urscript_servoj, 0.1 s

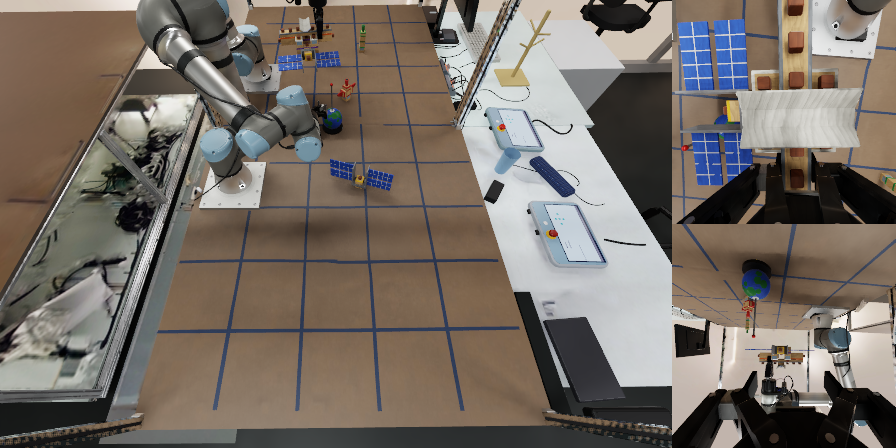R joints 50 -98 120 -42 -48 12, 324 -240 303, -9 96 -26, -99 -10 -3, 86. L joints -96 -74 -109 -86 91 -192, 363 202 317, 0 1 -100, -11 99 1, 32. Camera 434 -1131 991, -1 49 -87, 100 -1 -1
servoj([0.8650, -1.7023, 2.0888, -0.7397, -0.8393, 0.2020]) # right
rq_move(6) # right
servoj([-1.6741, -1.2930, -1.9080, -1.4979, 1.5890, -3.3566]) # left
rq_move(161) # left

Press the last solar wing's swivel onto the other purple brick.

servoj([0.9093, -1.6735, 2.0631, -0.7984, -0.9086, 0.1272]) # right
rq_move(255) # left
